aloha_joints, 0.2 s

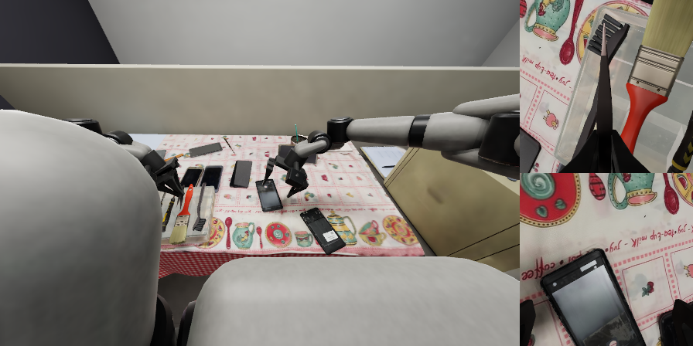R joints -69 37 -77 -87 -7 -46 -54, 410 3 97, -28 45 -85, 22 89 40, 89. L joints -56 76 -60 -84 -6 -78 -60, 365 292 128, -20 -46 -87, -39 85 -36, 8. Torso joints 600. Base. Camera 63 61 508, 71 0 -70, 0 -100 0
[-0.973, 1.323, -1.041, -1.465, -0.104, -1.359, -1.041, 0.09, -1.208, 0.640, -1.347, -1.511, -0.114, -0.798, -0.944, 0.99, 0.600, 0.000, 0.000, 0.000]

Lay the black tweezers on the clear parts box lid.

[-0.893, 1.376, -0.891, -1.534, -0.317, -1.375, -0.966, 0.00, -1.212, 0.585, -1.312, -1.502, -0.214, -0.794, -1.004, 1.00, 0.600, 0.000, 0.000, 0.000]
